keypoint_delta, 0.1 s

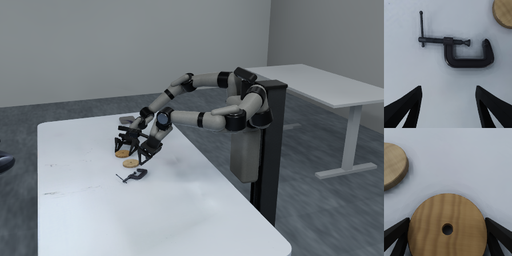R -353 808 1848, -30 62 -73, -93 0 38, 79. L -207 719 1562, -42 89 17, 35 -1 93, 60. Base. Camera 823, 0 34 94, 100 0 0

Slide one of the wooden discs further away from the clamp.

R500500500486500505514500493 L500501498502498507501501498 B500500500
